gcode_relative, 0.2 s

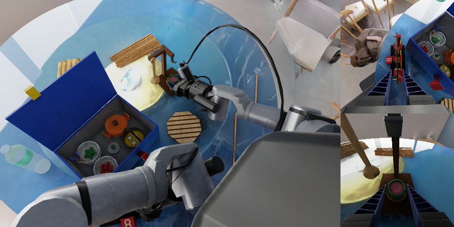R 541 -406 35, 92 -11 -38, -12 -99 0, 57. L 280 62 146, 34 47 -82, 82 -58 1, 33. Camera 161 37 825, 31 -34 -89, -74 -67 0

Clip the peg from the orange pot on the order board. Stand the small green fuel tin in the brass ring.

T1 G91 G1 X-1.1 Y0.3 Z0.9 A0.0 B0.0 C0.0 S56.9
T2 G91 G1 X0.7 Y-0.1 Z2.0 A-0.2 B-0.1 C-0.2 S33.8
